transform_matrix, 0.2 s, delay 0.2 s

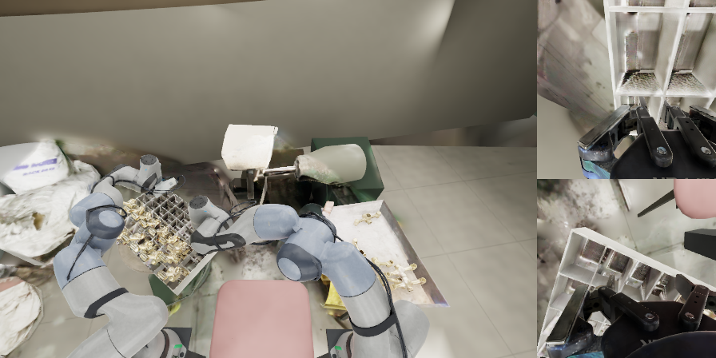R 408 256 587, -6 7 -100, -98 17 7, 88. L 757 622 539, 14 26 -96, -82 57 3, 24. Camera -77 -28 1672, 64 0 -77, 1 -100 1
right matrix: -0.175 -0.983 -0.062 0.408 -0.983 0.171 0.069 0.256 -0.057 0.073 -0.996 0.587; gripper: 0.088
left matrix: -0.556 -0.819 0.141 0.757 -0.778 0.572 0.259 0.622 -0.293 0.034 -0.956 0.539; gripper: 0.024

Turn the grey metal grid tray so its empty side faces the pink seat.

right matrix: -0.158 -0.986 -0.055 0.429 -0.987 0.156 0.041 0.218 -0.032 0.061 -0.998 0.600
left matrix: -0.568 -0.810 0.143 0.755 -0.770 0.585 0.255 0.620 -0.290 0.035 -0.956 0.539; gripper: 0.023
